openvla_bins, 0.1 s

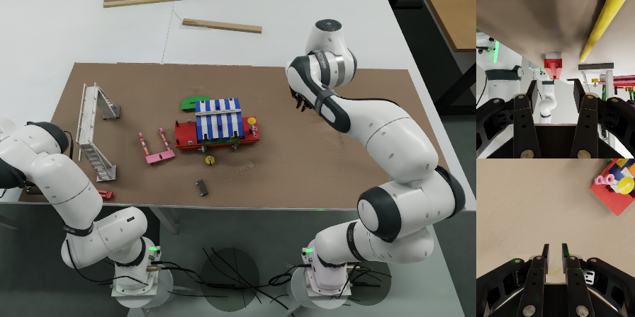R 235 -192 1057, -2 47 88, -73 -61 31, 20. L -712 102 1142, 87 34 36, 16 -88 45, 47. Camera 1126, 2 -46 -89

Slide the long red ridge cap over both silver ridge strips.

128 128 128 128 128 128 57 128 128 128 128 128 128 135
